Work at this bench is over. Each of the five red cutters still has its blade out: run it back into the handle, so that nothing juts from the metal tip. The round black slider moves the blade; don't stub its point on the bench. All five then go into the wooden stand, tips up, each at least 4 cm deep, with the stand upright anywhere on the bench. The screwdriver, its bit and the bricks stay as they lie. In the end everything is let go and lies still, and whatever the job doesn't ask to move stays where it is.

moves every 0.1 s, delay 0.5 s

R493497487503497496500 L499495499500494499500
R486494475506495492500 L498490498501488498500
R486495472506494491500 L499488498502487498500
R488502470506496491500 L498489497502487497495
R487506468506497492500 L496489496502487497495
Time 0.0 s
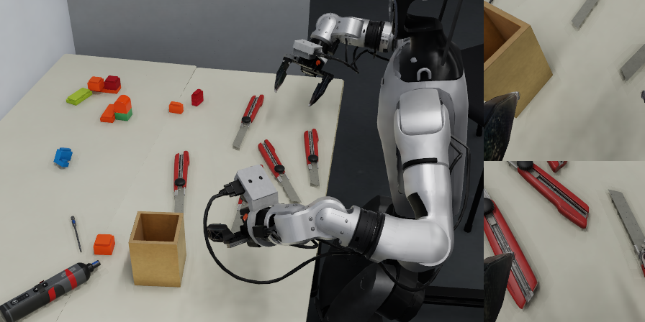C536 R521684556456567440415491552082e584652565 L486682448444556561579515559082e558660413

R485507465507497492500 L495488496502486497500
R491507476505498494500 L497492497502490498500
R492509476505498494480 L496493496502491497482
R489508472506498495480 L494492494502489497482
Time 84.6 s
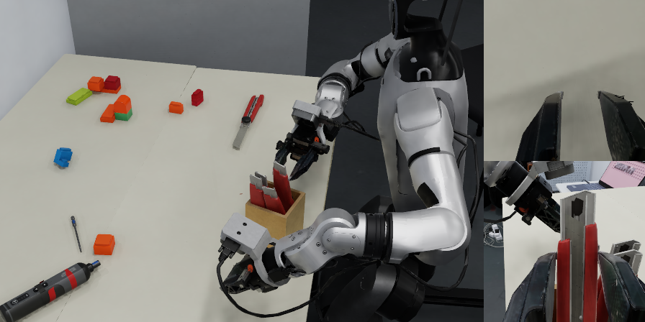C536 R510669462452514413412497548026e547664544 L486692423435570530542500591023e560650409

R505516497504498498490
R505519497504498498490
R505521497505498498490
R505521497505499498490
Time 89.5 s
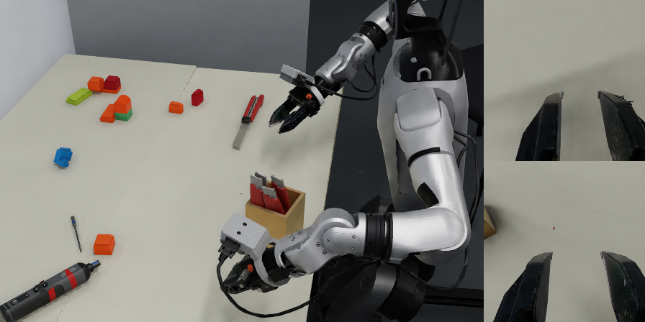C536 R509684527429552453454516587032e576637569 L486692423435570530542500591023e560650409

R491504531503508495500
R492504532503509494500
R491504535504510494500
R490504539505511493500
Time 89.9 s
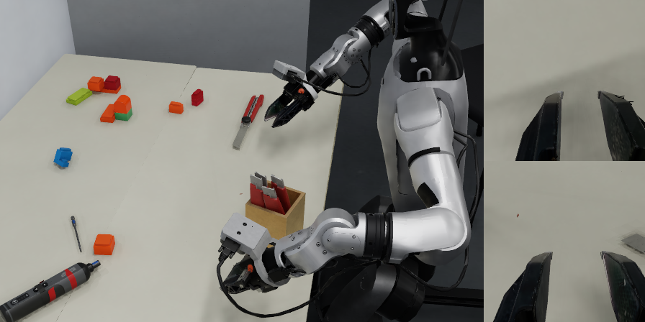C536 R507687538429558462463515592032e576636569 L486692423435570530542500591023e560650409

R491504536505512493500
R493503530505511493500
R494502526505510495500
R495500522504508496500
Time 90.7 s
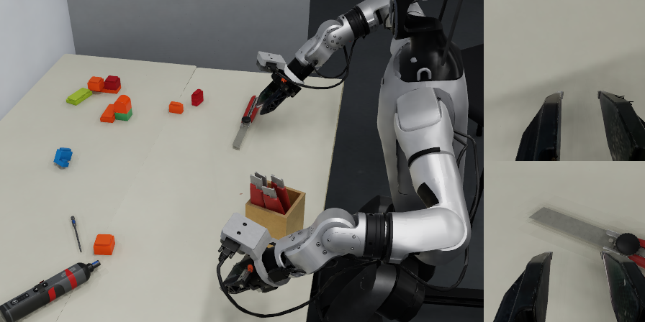C536 R504692556434573481483510598032e573636569 L486692423435570530542500591023e560650409

R493496515505507499500
R493497514504507498500
R494497511503506499500
R496497508502504500500
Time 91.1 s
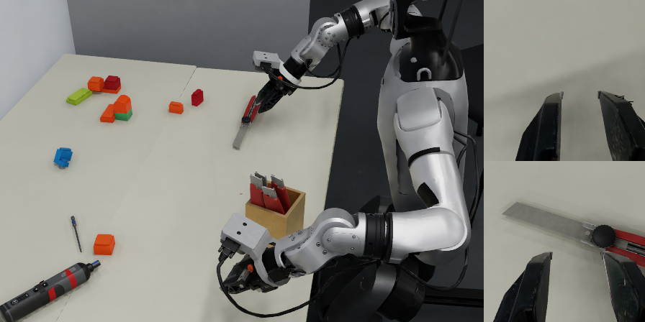C536 R503694560438577487490508599032e571637569 L486692423435570530542500591023e560650409

R498497505
R497496504
R497496503
R496496503
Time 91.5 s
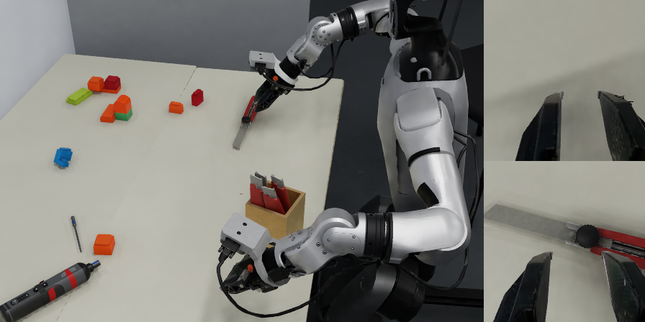C536 R502694563440580496497503600032e569639568 L486692423435570530542500591023e560650409

R497496502
R498497502
R498497501
R499498501
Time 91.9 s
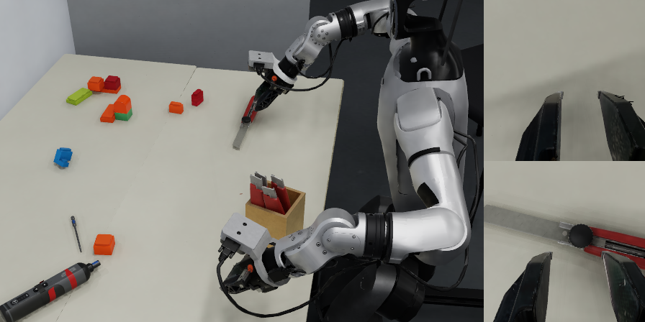C536 R502694564441581497498502600032e569639568 L486692423435570530542500591023e560650409

hold
hold
hold
hold
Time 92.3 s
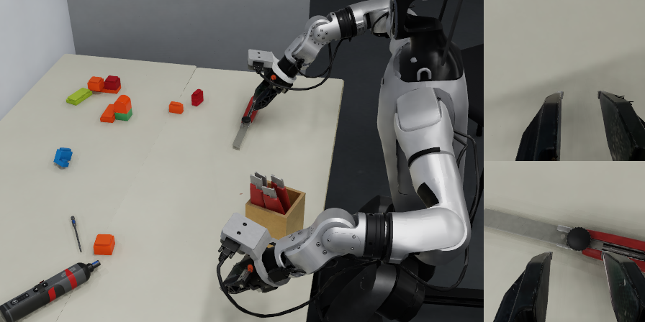C536 R501693564440580497498502600032e569639568 L486692423435570530542500591023e560650409

R494510501500501500482
R487519502500501500482
R487523503501500500486
R491523505502500499494
R501521504502500497500
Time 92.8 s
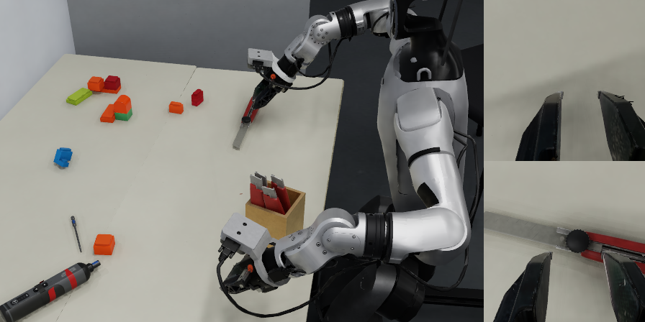C536 R501693564440580497499503600028e568640568 L486692423435570530542500591023e560650409

R507519502502499495500
R511516505501499494500
R515518507501499493500
R518517518501499493500
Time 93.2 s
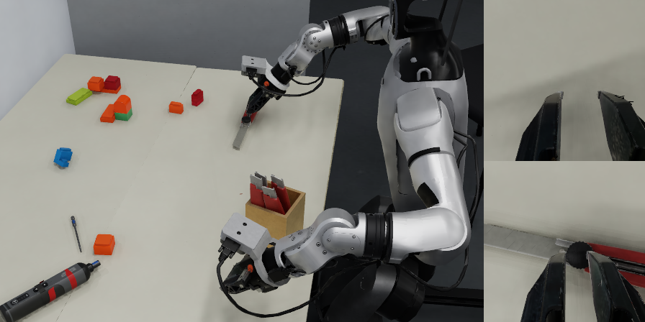C536 R497700565440580498501504600010e565644567 L486692423435570530542500591023e560650409

R521516530502500493500
R523516540502501493500
R523516541502501493500
R523516541503501493500
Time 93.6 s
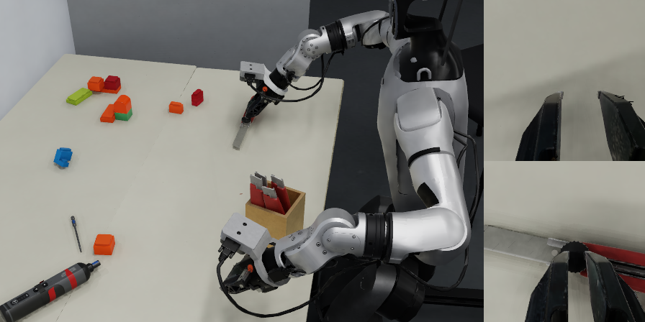C536 R497702566440580496500505600010e565645567 L486692423435570530542500591024e560650409

R523516540503501493500
R522516532502501492500
R520516525502500492500
R517515515501500493500
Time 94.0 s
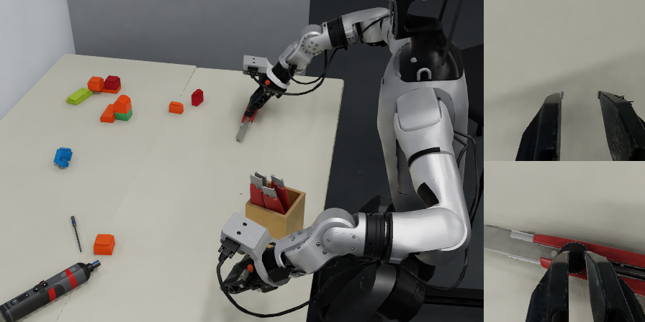C536 R499702576439579496500505600009e565644567 L486692423435570530542500591024e560650409

R516515510501500493500
R507500503500499497500
R499486500500499501500
R499486496503492497500
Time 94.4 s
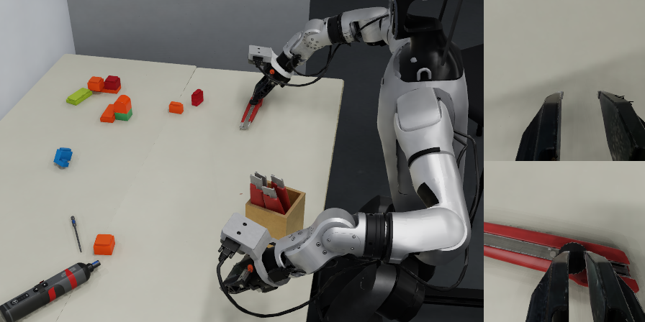C536 R502702588439580497501504600009e564644567 L486692423435570530542500591024e560650409

R497488493505485494500
R502495493508480490500
R508501494510480487500
R508502493510481487500
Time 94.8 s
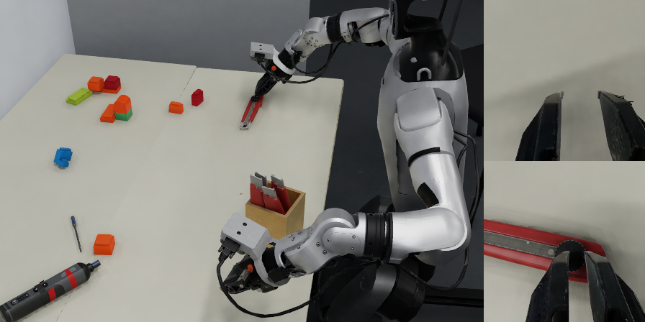C536 R503700590440580498500503600009e563643567 L486692423435570530542500591024e560650409

R507501491510481487500
R507503489510480486508
R506503487511480486508
R504503487511481487512
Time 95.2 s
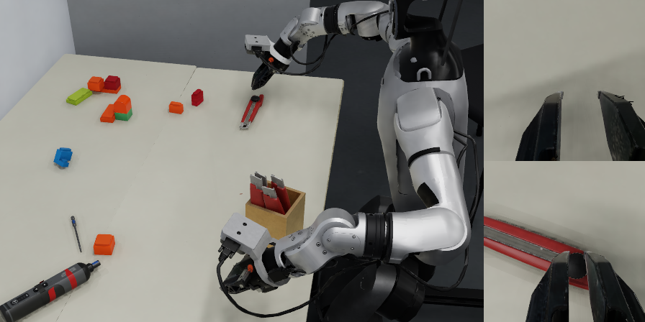C536 R502695588446584492482497598009e562640567 L486692423435570530542500591024e560650409

R504503486511481487508
R502502486511481487511
R501502486512481486508
R500502486512481486511
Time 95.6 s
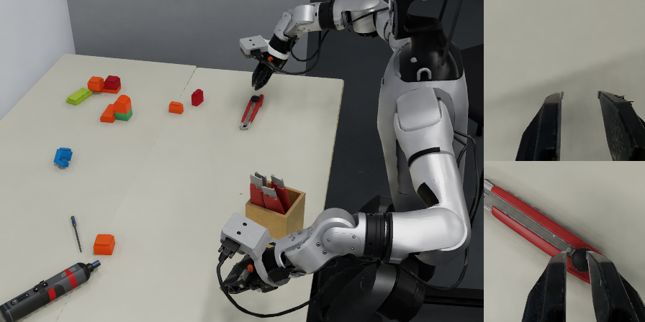C536 R502694585458590491459490591016e559637566 L486692423435570530542500591024e560650409

R500502487512482486508
R500501488512482487509
R499501489513483488506
R500501495510488491500
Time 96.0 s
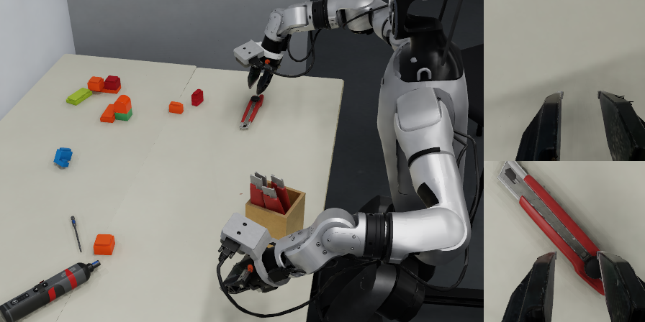C536 R501693579472596493438487578030e555635564 L486692423435570530542500591024e560650409

R500501496509489491500
R499501496509489491500
R497500497509489492500
R498500498510489491500
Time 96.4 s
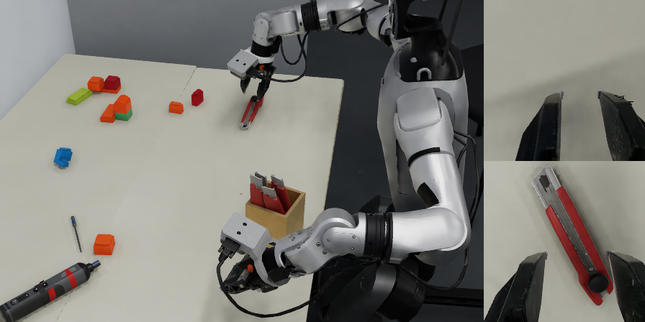C536 R499692572487599501420489559042e549634561 L486692423435570530542500591024e560650409

R498500499511488490500
R498499500510489492500
R499500503511488491500
R499501504512486489500
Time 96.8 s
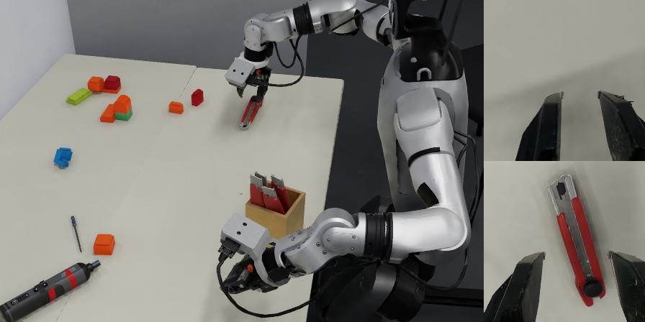C536 R498692570495600506413492548042e545634558 L486692423435570530542500591024e560650409

R499501504510489492500
R501498507507495496500
R501497507504499498500
R500497505503499499500
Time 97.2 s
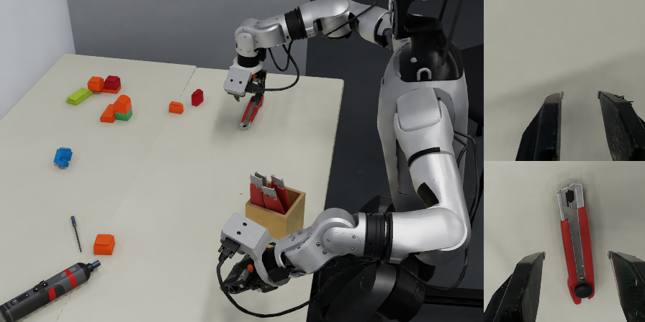C536 R497693568503599514407498536042e541635555 L486692423435570530542500591024e560650409

R499497505503499499500
R499498503503499499500
R500498503
R500499502
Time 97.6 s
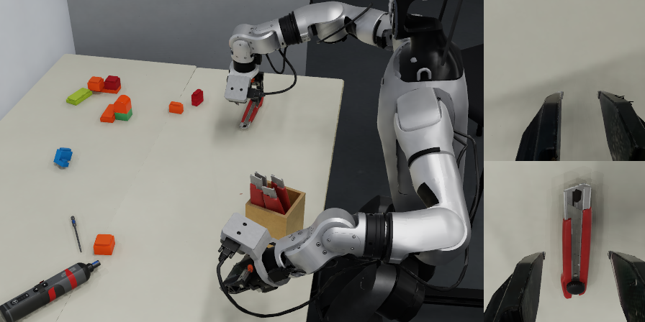C536 R497693568508598520404503527042e539635552 L486692423435570530542500591024e560650409

hold
hold
hold
hold
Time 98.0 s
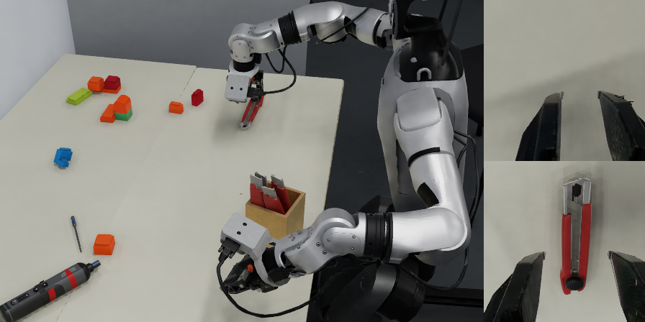C536 R497693568509597522403503526042e538635552 L486692423435570530542500591024e560650409

hold
R500513504501500502500
R500526508501500503500
R501532509501500503500
R500529508501501503500
R500520505501501502492
R500513503500501501492
